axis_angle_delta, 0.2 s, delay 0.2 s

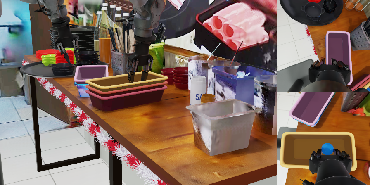R 545 18 66, -4 23 -97, 99 13 -1, 50. L 389 272 115, 28 17 -95, 91 -35 20, 29. Camera -29 -1101 392, 44 85 -27, 89 -46 0

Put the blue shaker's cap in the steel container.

right position: 0.3 -5.7 8.8; rotation: -0.20 -0.87 -0.46 2.2; gripper: 3.7
left position: 0.0 0.0 0.0; rotation: -0.26 -0.80 -0.55 0.1; gripper: 3.0
